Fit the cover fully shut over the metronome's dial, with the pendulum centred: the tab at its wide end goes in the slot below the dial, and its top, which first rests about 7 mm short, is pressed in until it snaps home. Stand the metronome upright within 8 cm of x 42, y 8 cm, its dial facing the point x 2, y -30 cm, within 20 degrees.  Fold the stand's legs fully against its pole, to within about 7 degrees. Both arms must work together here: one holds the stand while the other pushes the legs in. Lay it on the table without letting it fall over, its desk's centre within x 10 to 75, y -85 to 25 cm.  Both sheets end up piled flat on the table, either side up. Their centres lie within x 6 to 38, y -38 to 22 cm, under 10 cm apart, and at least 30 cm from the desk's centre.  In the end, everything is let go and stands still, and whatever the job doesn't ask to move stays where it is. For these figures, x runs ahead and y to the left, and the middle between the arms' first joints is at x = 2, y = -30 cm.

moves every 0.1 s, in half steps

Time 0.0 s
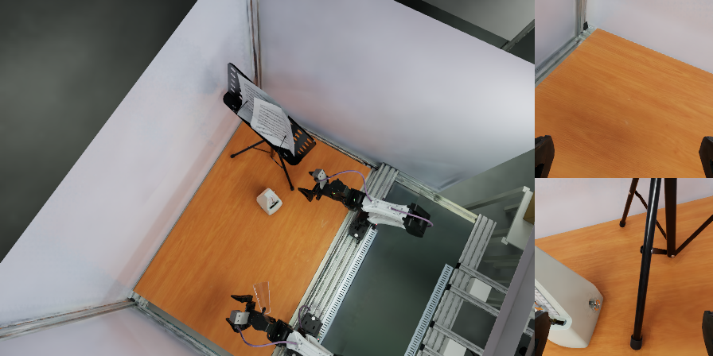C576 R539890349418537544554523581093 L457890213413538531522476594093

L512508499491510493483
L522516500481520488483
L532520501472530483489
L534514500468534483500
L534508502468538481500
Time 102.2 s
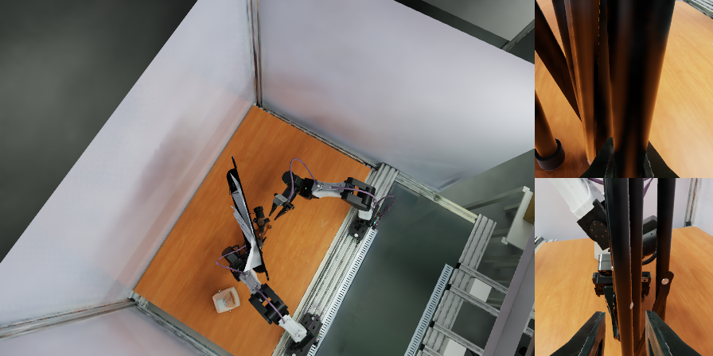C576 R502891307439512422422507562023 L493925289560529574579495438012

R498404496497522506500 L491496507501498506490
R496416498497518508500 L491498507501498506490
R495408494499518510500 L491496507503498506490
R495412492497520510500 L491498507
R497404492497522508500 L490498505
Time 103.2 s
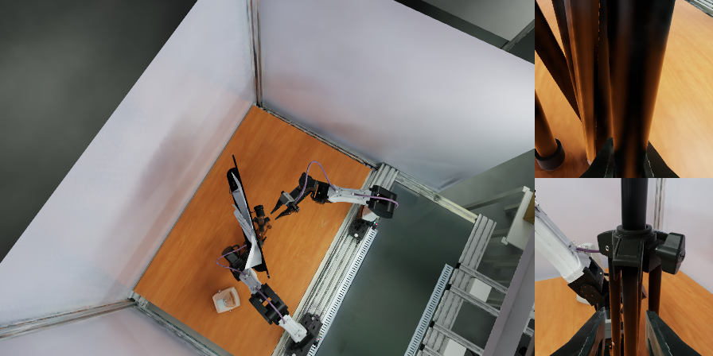C576 R503862304424504436436504577023 L493925289560530574579495438012

R494422499499520510500 L492496505
R492430503499520508500 L492496505
R490432503499518508500 L492496505
R494430501501516510500 L494498505
R494432501501514512500 L494498505
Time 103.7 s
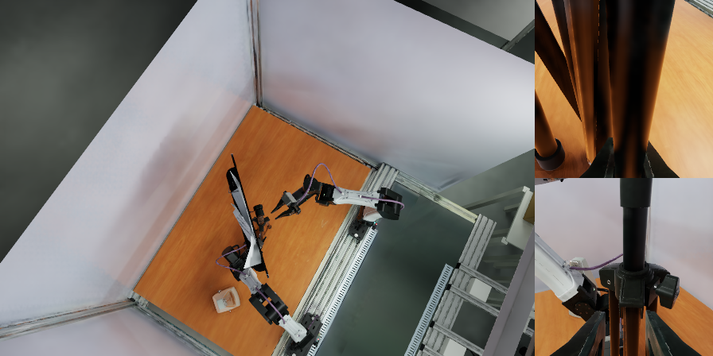C576 R503855303418502442442503582023 L493925289560530574579494439012

R496440500501512512500 L494496505
R496446500501512510500 L494498505
R496446500501512510500 L494498505503500506490
R496442500501510510500 L494498503
R498440500503510512500 L496498502
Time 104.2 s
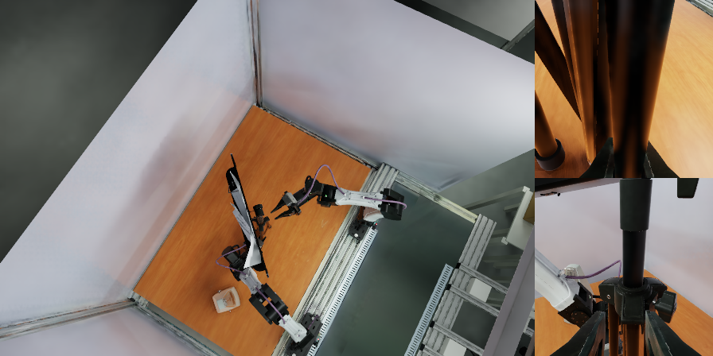C576 R502851303416501446446503584023 L493925290560530574579495439012

R498446502503508512500 L496498502
R500454500503506510500 L496498502
R500460500503506510500 L496498502
R500460500503504510500
R500458500503504512500
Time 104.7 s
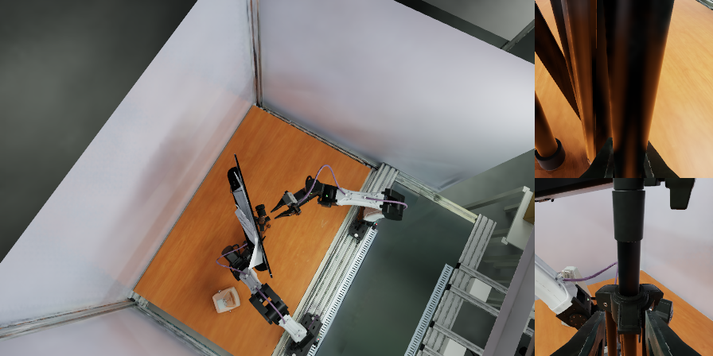C576 R502850303415501447447503585023 L492925290559531575579497439012

R500458498503504512500
R500462498503504510500
R500474500503502508500
R500490502
R498504502
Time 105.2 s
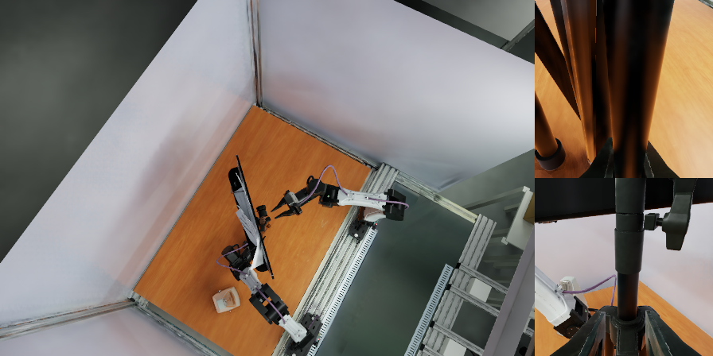C576 R502844303414497448448500586023 L492925290558532575579498439012

R498508502 L504498498
R498506502 L504498498
R498506502
R498506502 L504498498
R498506500
R498506498
R498506498
R498506500
R498506500
R477514488496500500532
R455524475492500503532
R436524466490500503520
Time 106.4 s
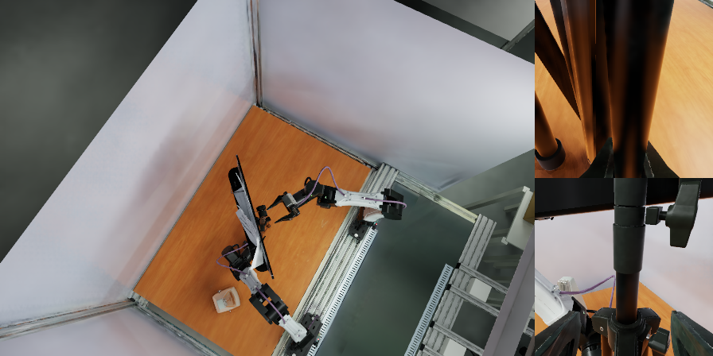C576 R499847301415497448448500585054 L492925290558532575579498439012

R434516465490502503500
R452492479492504505500
R460470486495506509500
R465472490497504506500
R465480488496504504500
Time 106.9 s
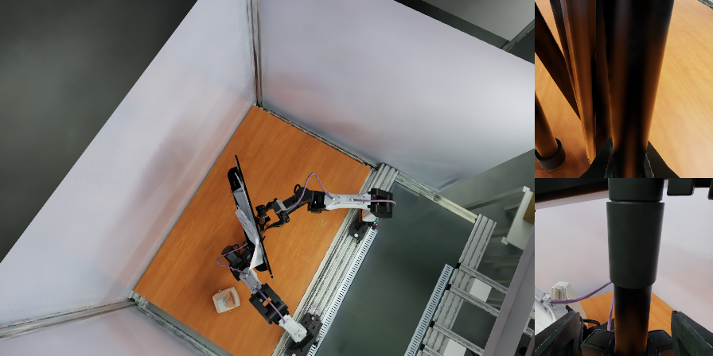C576 R490849296415495448448501585054 L492925290558532575579498439012

R469486487
R479490492
R481492494
R481494494
R477496492
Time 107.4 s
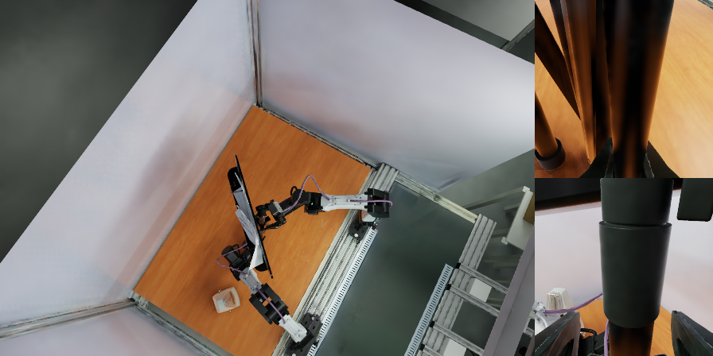C576 R487847294414494449448500586054 L492925290558532575579498439012

R477496490
R479500490
R483502492
R489502495
R492504497
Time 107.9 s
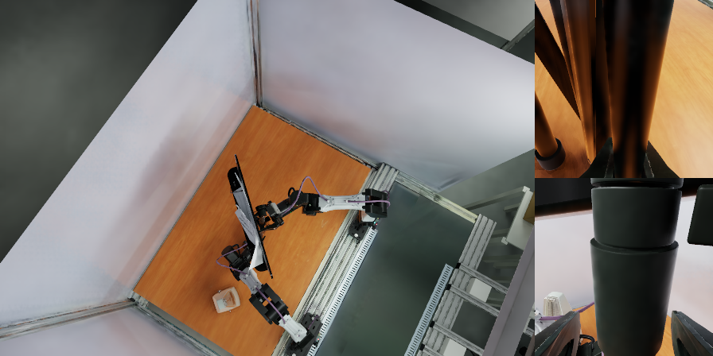C576 R485847293414493449449500586054 L492925290558532575579498439012

R494504497
R494504497
R494504497
R494504497
R496504496
R498504498
R500504498
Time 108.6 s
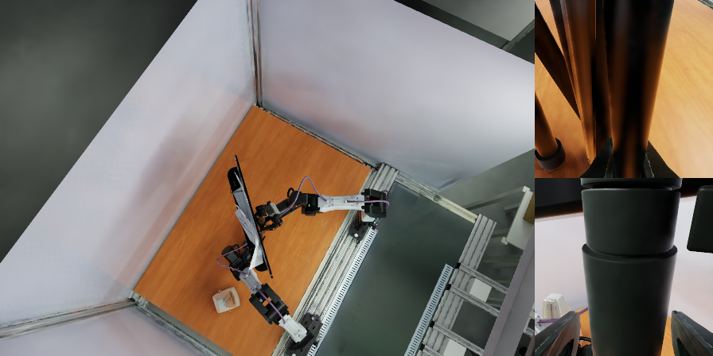C576 R484847293414493449449500586054 L492925290558532575579498439012

R500504498
R500506498
R500504498
R500506500
R500506500
R500506500
R500506500
R500506500500498498460
R500504500500498498460
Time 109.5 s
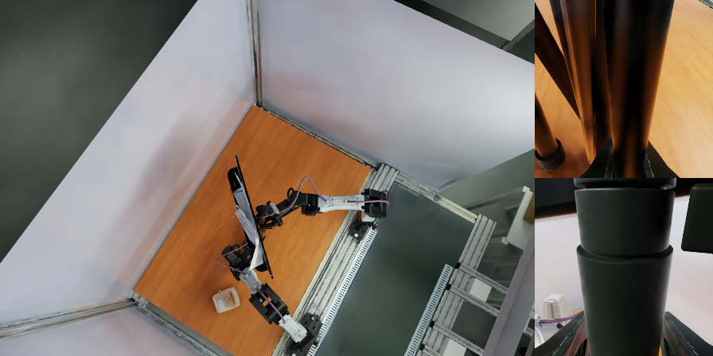C576 R484847293414493449449501586029 L492925290558532575579498439012

R500504498500498498460
R500502502500500500484
R500502502500500500484
R500502502500500500484
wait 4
L500500500500500498514
L500500500500500498512
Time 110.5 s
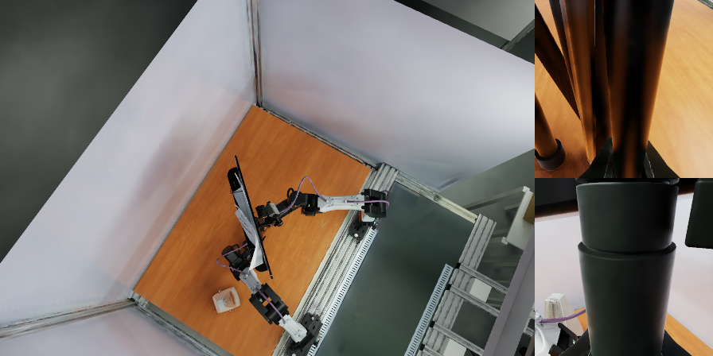C576 R484847293414493449449501586017 L492925290559531575579497439017

L500500500502500498511
L496504502
L494506503
L492504505
L476490486498492504500
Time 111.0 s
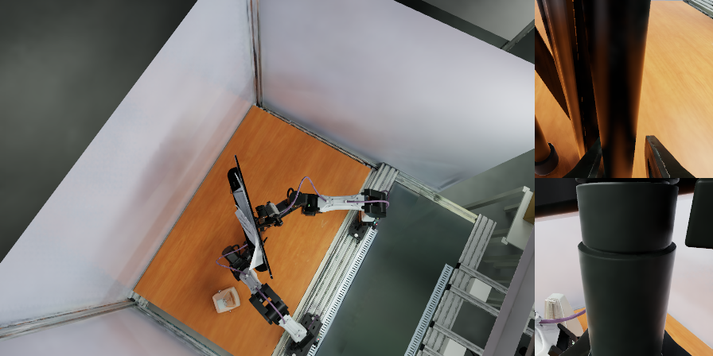C576 R484847293414493449449501586017 L493924290560529574578497438023

L462474466498486504500
L457468458498484502500
L455468454496482502500
R500478500 L469486471496488500500
R500454500 L490504483494494499500
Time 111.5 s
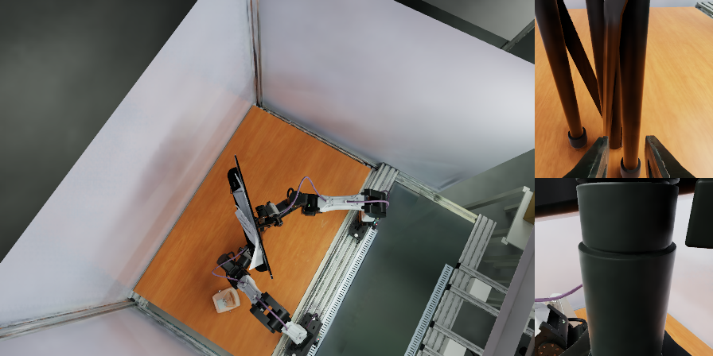C576 R484847293414493449449502586017 L486917284553529579583500444023

R500426500 L499516492492496497500
R502400500 L499518492492498497500
R507392511511502507490 L499516494494498497500
R512382521522504518490 L498514496494498499500
R517380532537506528490 L496512496
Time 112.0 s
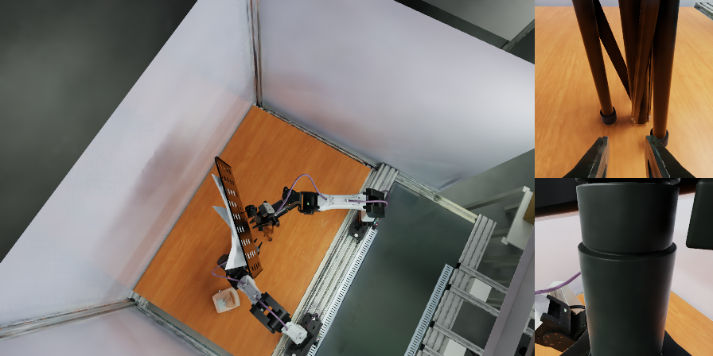C576 R481848293414509449450509586017 L487918283554529579583498444023

R519376544550508537490 L496512496
R517372548553508543490 L505498473498492500500
R515368547553506549490 L513482450498488502500
R513360531542504552490 L511480455500488502500
R514356517532500553490 L496468480505492508500
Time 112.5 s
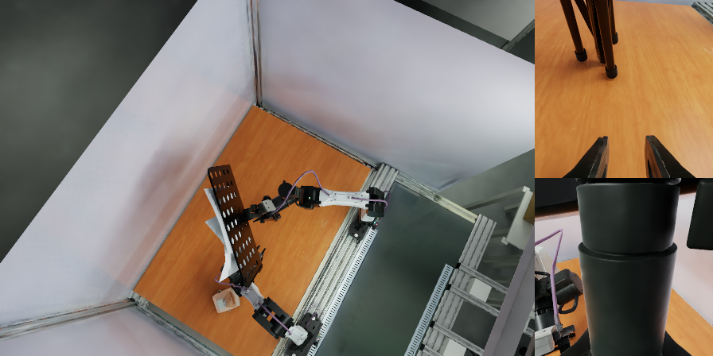C576 R482851300415524454451494587017 L490917276551531580585495448023

R513352509522500554490 L486476505507496509500
R511348507518500554490 L493494507
R511348507516500555490 L494498505
R511348507516500555490 L494498505
R511350505514500553490 L496498502
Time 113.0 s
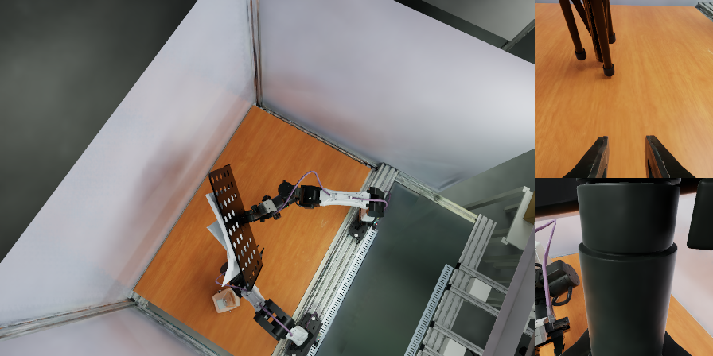C576 R482849300414524455451487586017 L489916277550530581586498448023

R511360513519502550490 L508486477502494500500
R511380513516502543490 L511484473502494500500
R512406519522504536490 L517470450502490502500
R508430523527504527490 L514454444507488505500
R507450529530506521490 L519452430507484505500
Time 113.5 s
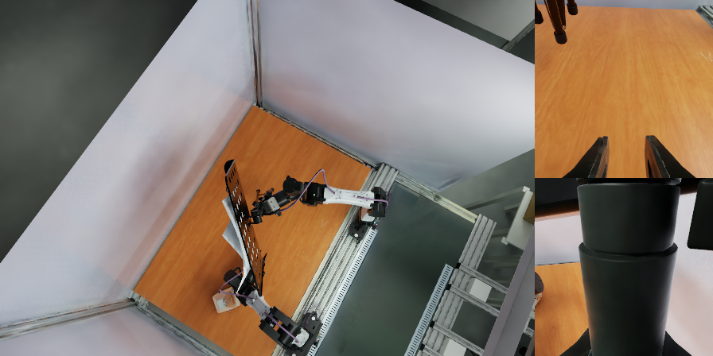C576 R483837303411517457454469583017 L492912269545530584588499453023

R506462523524506516490 L513464448504488504500
R503476528526508513490 L509466449505488506500
R503488532529508511490 L509466447505486508500
R502490536529508511490 L515470436503484506500
R501498548535508512490 L509458431505480512500
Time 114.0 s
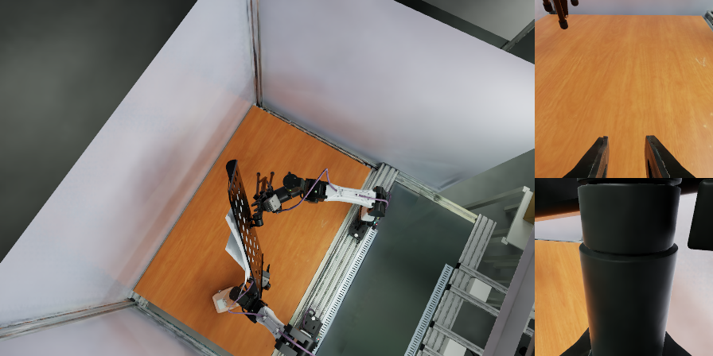C576 R483838309410522463457454578017 L495903257534529589593505463023

R500506556540510514490 L501454432504476518500
R499506548534508515490 L500470444501480512500
R497520553535508512490 L494474442499478514500
R498538557539508512490 L490476441500476518500
R497538545531506509490 L491490451497480512500
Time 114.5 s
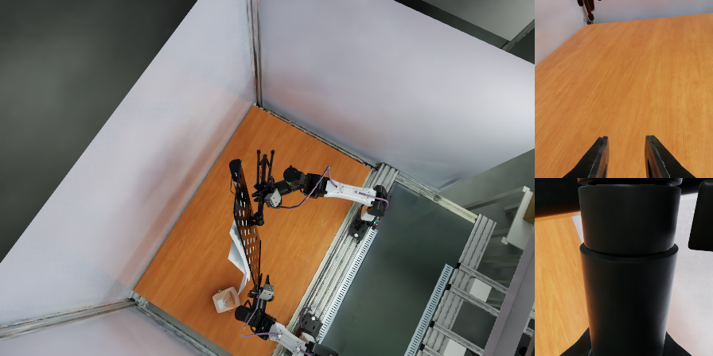C576 R483842320407527473462436566017 L493893245515527595595521479023

R497548553535508508490 L489478453498480516500
R496542557537508512490 L485474455497480514500
R495530545531506513490 L488484461497482508500
R493536551535506512490 L483470470498484504500
R492536557538508514490 L480464480498488496500
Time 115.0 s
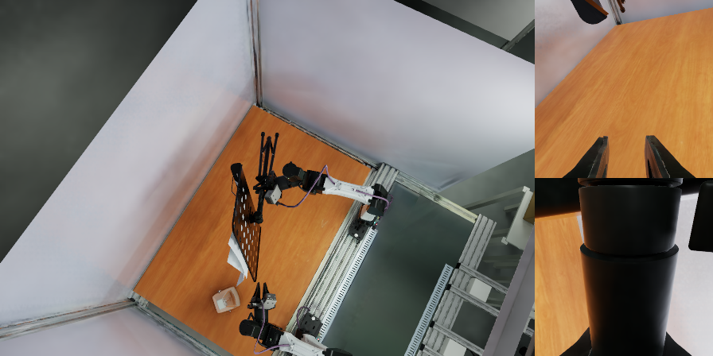C576 R484852330407533483464423553017 L490885237500526596594532491023

R491528545532506515490 L478472486497490492500
R489536549532506515490 L470446497499492488500
R489538553534508515490 L466432506500494482500
R487534548532506515490 L465432510500496478500
R487540552531506513490 L462434518501498470500
